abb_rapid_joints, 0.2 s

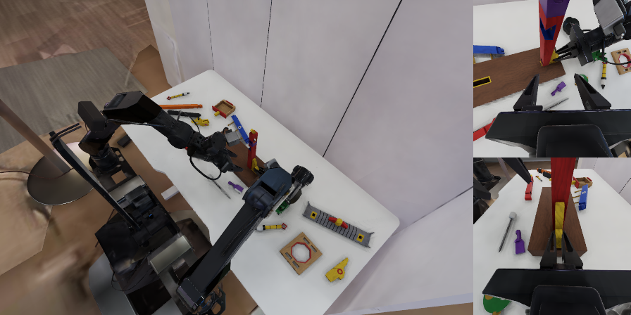R joints 6 149 -86 8 74 -70, 431 -125 61, 0 96 -27, 100 0 0, 12. L joints -55 132 -88 0 21 -30, 363 -84 130, 65 -34 -68, -34 -93 14, 69. Camera 30 -471 900, 37 43 -82, 76 -65 0
T_ROB_R: MoveAbsJ [6.1,149.0,-86.2,8.0,73.7,-69.9], vmax, fine, tool0;
T_ROB_R: g_MoveTo 11.7;
T_ROB_L: MoveAbsJ [-55.1,131.9,-87.9,0.0,20.7,-29.8], vmax, fine, tool0;
T_ROB_L: g_MoveTo 69.3;

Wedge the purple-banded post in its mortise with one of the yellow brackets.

T_ROB_R: MoveAbsJ [6.1,148.9,-86.7,9.1,73.5,-70.2], vmax, fine, tool0;
T_ROB_R: g_MoveTo 25.7;
T_ROB_L: g_MoveTo 70.4;
